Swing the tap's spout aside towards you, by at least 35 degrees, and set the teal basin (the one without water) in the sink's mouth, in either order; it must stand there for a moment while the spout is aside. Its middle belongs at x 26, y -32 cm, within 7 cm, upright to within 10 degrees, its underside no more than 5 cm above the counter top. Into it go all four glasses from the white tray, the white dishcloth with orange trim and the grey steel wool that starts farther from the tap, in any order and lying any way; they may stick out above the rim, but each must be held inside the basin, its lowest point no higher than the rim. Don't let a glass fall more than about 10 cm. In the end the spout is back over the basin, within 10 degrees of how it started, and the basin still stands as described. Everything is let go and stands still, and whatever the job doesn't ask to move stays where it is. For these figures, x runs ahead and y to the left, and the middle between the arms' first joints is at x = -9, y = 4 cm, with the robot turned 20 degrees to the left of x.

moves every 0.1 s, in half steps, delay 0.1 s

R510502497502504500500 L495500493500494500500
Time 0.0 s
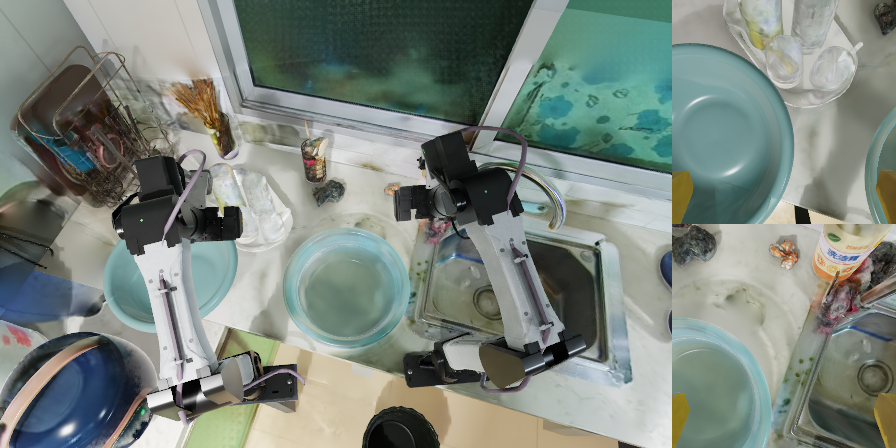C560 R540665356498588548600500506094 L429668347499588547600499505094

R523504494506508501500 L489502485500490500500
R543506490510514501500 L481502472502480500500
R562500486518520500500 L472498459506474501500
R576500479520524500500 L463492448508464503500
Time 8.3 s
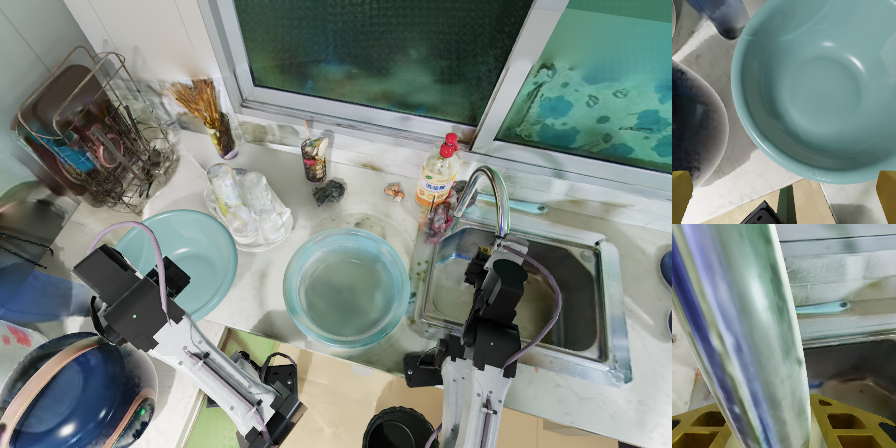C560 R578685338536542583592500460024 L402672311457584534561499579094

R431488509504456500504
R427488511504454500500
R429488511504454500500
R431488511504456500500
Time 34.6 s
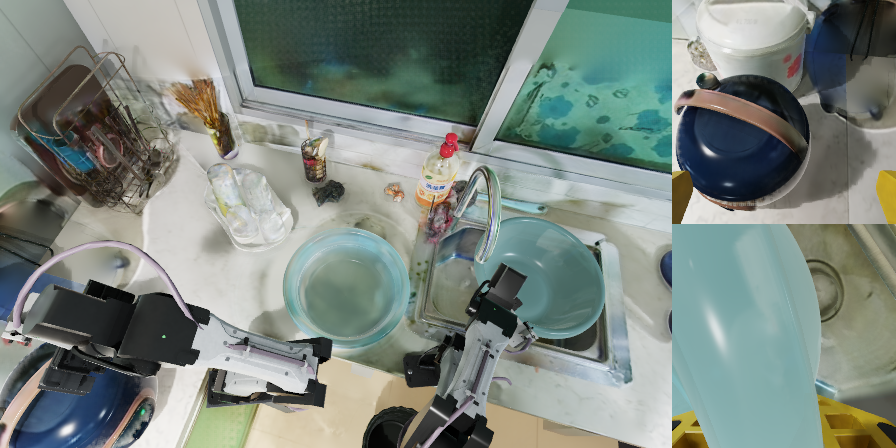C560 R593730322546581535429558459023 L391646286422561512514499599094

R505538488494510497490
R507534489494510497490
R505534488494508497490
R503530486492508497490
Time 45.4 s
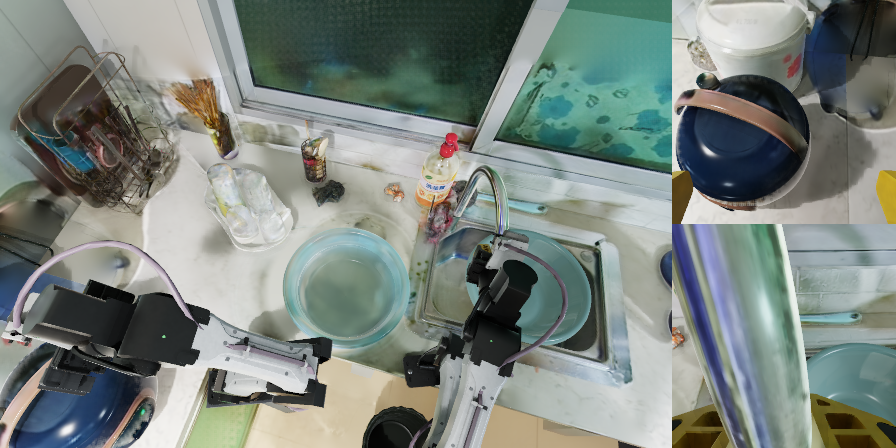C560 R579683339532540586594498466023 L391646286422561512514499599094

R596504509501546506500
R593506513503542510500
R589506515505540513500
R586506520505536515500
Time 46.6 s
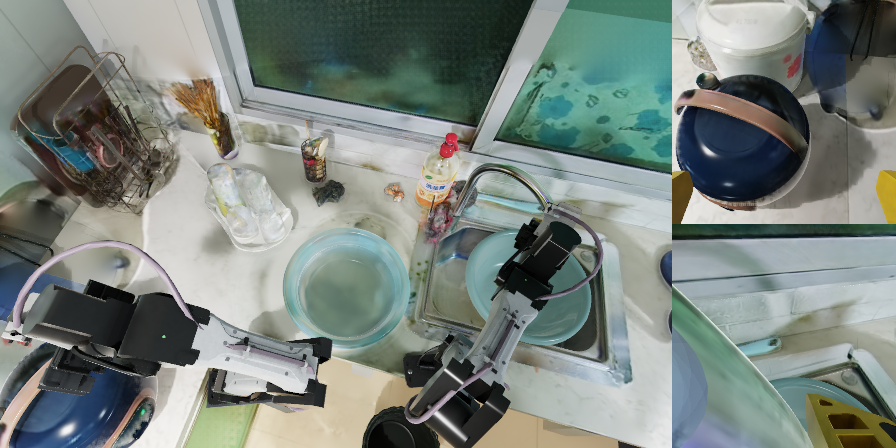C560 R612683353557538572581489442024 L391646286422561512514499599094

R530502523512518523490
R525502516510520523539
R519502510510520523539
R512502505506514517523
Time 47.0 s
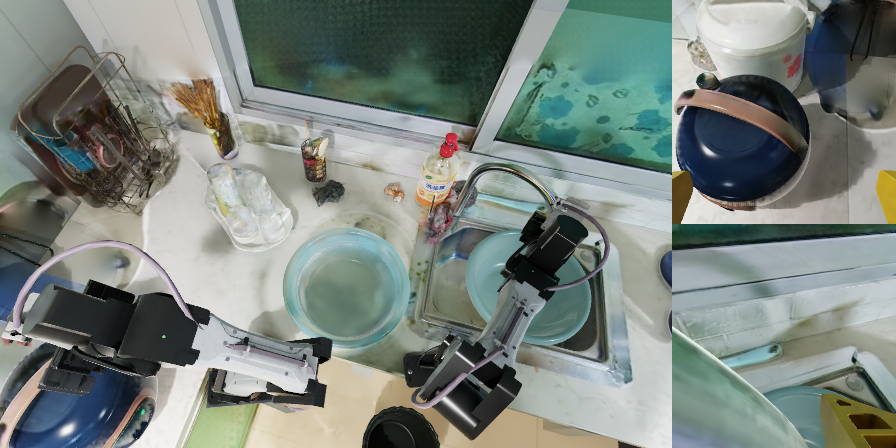C560 R616684356558540571579495439050 L391646286422561512514499599094

R504496502503508506500
R504492504504506502500
R504492504
R496488498500502502500
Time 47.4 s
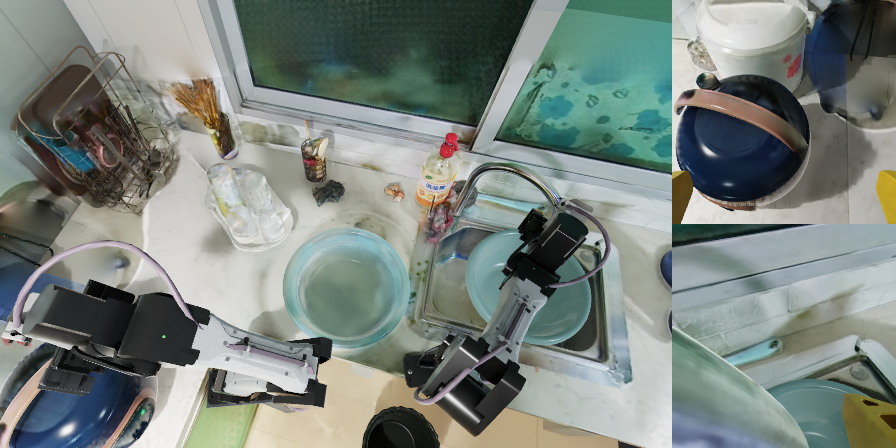C560 R617686356558542570577500436062 L391646286422561512514499599094

R491484491498502504500
R480476478496500504500
R471468469496500504500
R469458465498500500500
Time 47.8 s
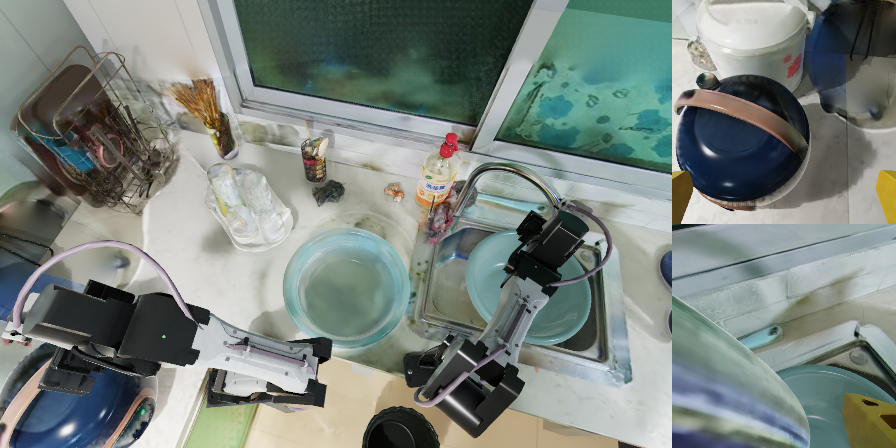C560 R615686353557549566576501435062 L391646286422561512514499599094

R473454471500500498500
R478462476500500500500
R482472480
R486476483500498500500
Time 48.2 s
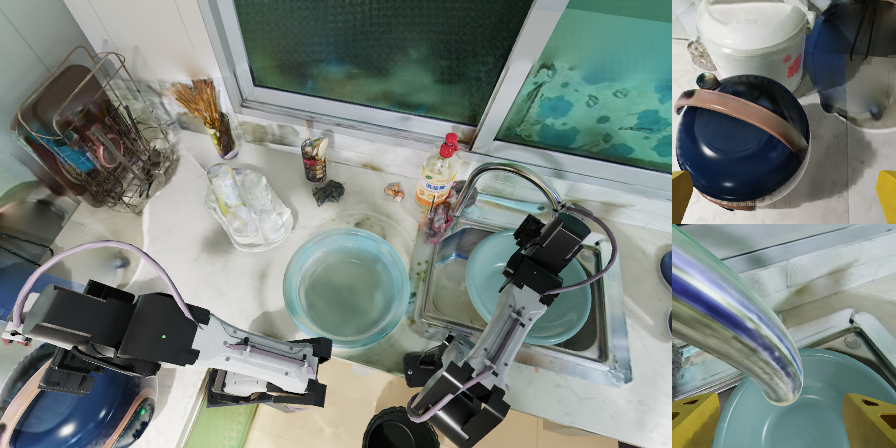C560 R610682348556552565576500435062 L391646286422561512514499599094

R487478485
R489476487500498498500
R489478487
R489480487500500498500
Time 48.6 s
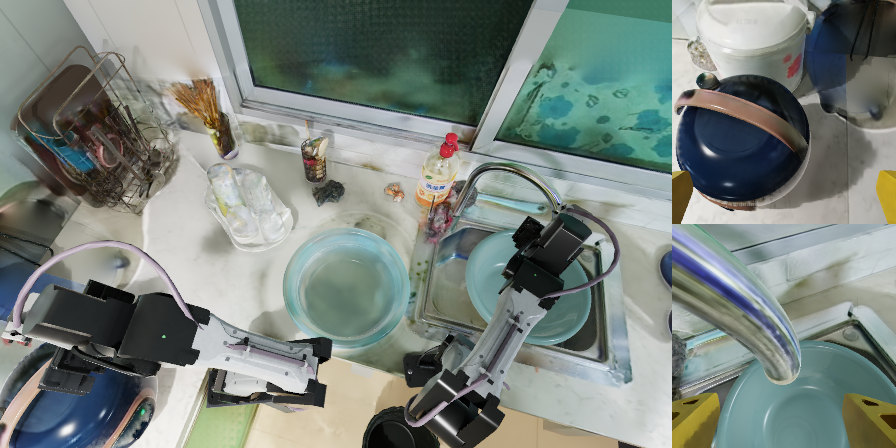C560 R608680346555554564576500435062 L391646286422561512514499599094

R489480489
R493484493
R496486496
R496488498
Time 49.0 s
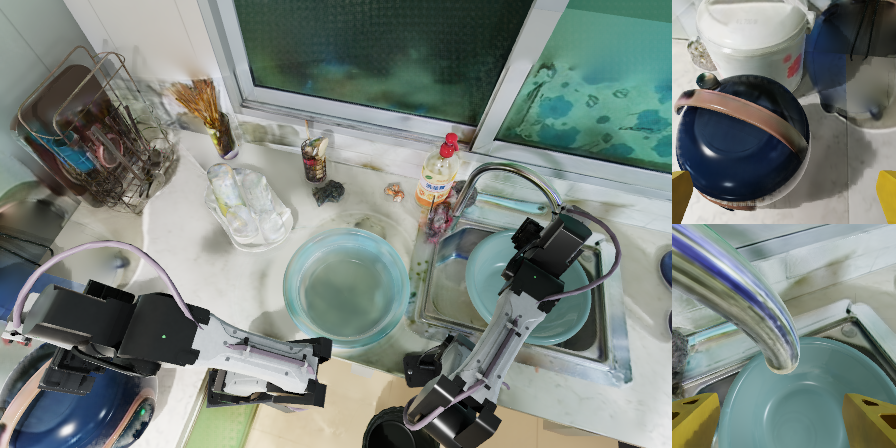C560 R607679344555555563576500435062 L391646286422561512514499599094

R498490498
R498488498
R498490498
R498490498
R498494500
hold
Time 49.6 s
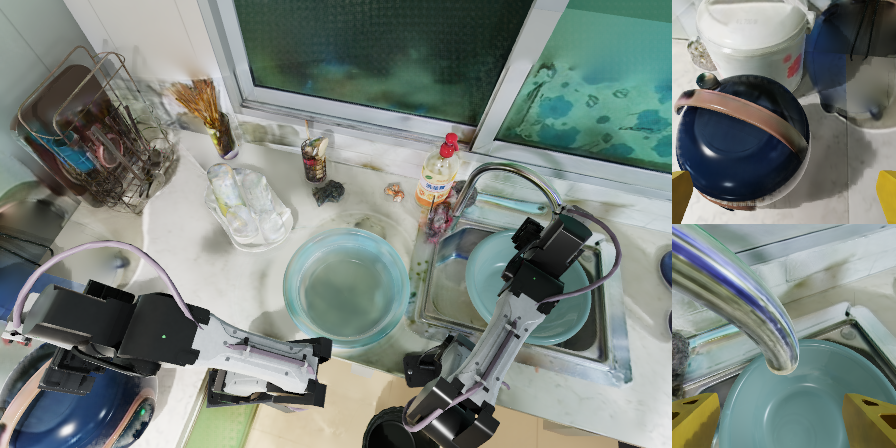C560 R607678344555554564576500435062 L391646286422561512514499599094

hold
hold
R488502501498494502500
R476502502498490502500
R455502506496480504500
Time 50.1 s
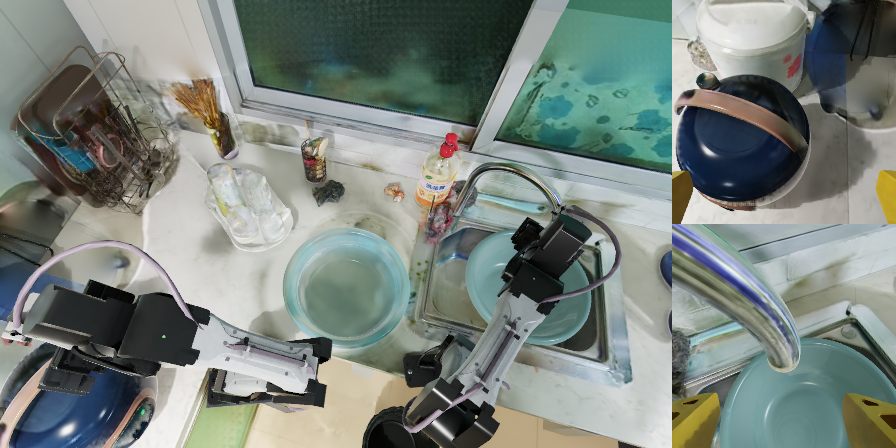C560 R606678344554555564576500435062 L391646286422561512514499599094

R441502508496474504500
R427502511493466505500
R418502514493462505500
R414502516494460503500
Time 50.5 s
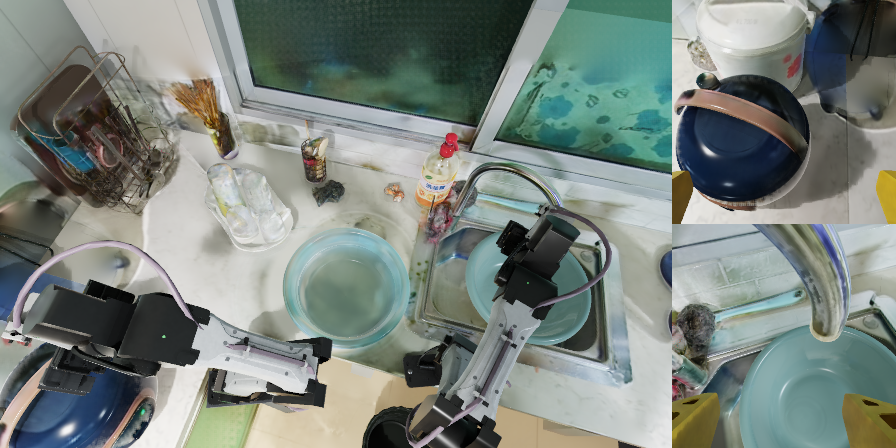C560 R596679344544559567584500445062 L391646286422561512514499599094

R412504516492460503500
R412508516492462503500
R414506516492462503500
R416508514492464503500
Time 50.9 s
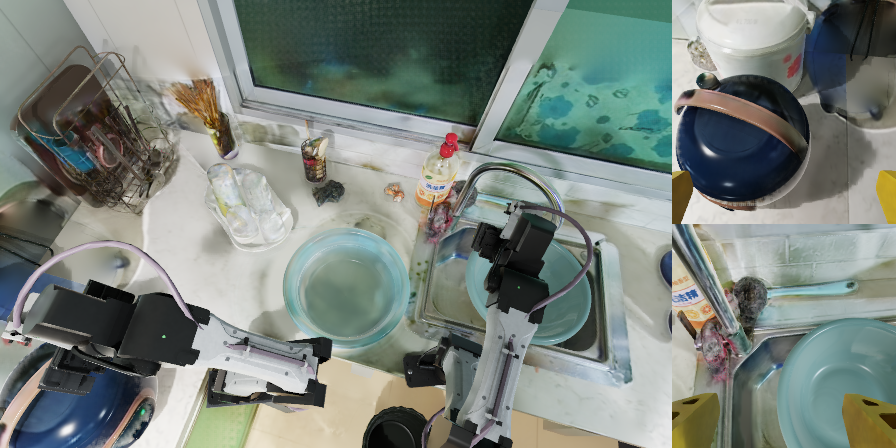C560 R581680346527563573594500465062 L391646286422561512514499599094

R418510514492464503500
R420514516490466503500
R424516517490468503500
R424520519488468501500
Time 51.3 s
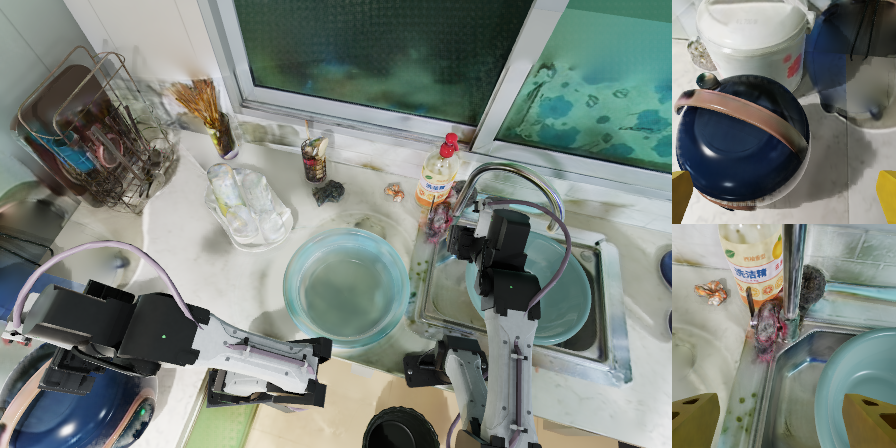C560 R566680349509566574599500489062 L391646286422561512514499599094

R424522519488468501500
R424522521488468501500
R426522521490470501500
R423522525492468499505
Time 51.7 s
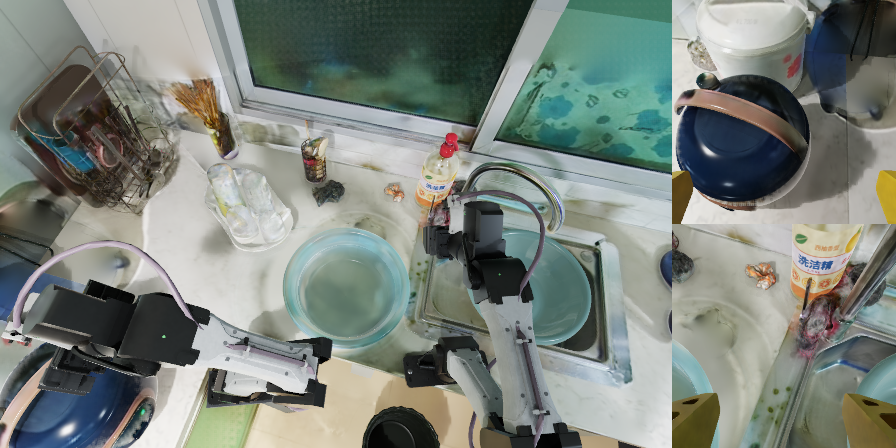C560 R552683351493571570600500510062 L391646286422561512514499599094

R423520527492466499505
R421518527492466499500
R419518526494464499500
R415520526494460499500
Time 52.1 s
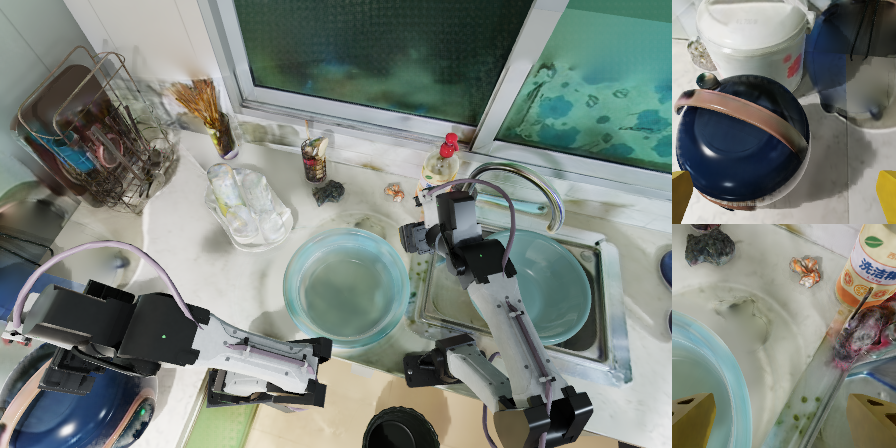C560 R539687356482575564596499527066 L391646286422561512514499599094

R415518524494458499500
R413520524494456499505
R412520522494456497505
R410520519494456497500
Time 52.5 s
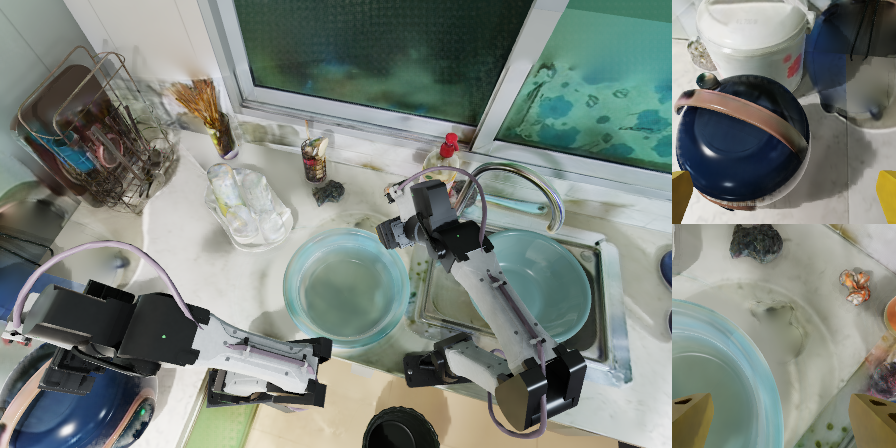C560 R526690360471577556589500546069 L391646286422561512514499599094

R410520521494456497500
R412520522494456497500
R412522520494454497500
R410522519494454497500
